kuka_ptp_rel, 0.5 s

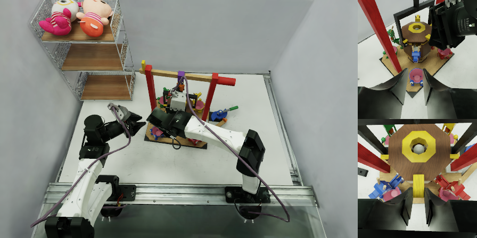R joints 62 110 99 -54 50 59, 296 24 184, 81 -13 -57, -15 -99 1, 20. L joints -1 43 29 5 51 7, 253 176 236, 61 -79 -9, -79 -61 0, 29. Camera -160 31 953, 51 -2 -86, 1 -100 3

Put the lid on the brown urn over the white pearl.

R: PTP_REL {A1 0.04, A2 -0.02, A3 -0.42, A4 0.39, A5 0.01, A6 0.06}
R: GRIP(0.0)
